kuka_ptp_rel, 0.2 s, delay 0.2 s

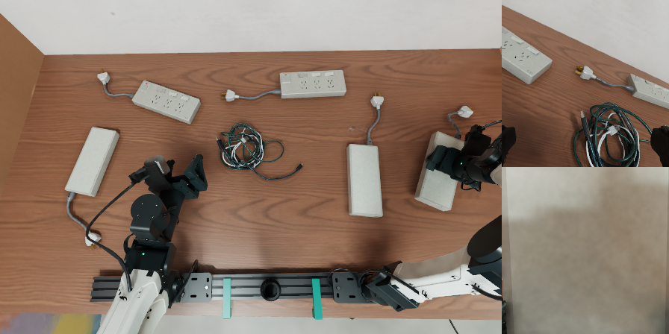R joints -40 104 62 -25 -11 -13, 317 -488 64, 40 -12 -91, -41 -91 -6, 86. L joints -7 46 8 22 3 -28, 295 214 171, 95 -15 -26, -2 -89 45, 92. Camera 75 31 788, 32 3 -95, 0 -100 -3

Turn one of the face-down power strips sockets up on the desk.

R: PTP_REL {A1 3.54, A2 0.27, A3 2.27, A4 -5.95, A5 -9.85, A6 3.84}
R: GRIP(74.2)
L: PTP_REL {A1 1.29, A2 8.40, A3 4.24, A4 2.88, A5 6.81, A6 -5.09}
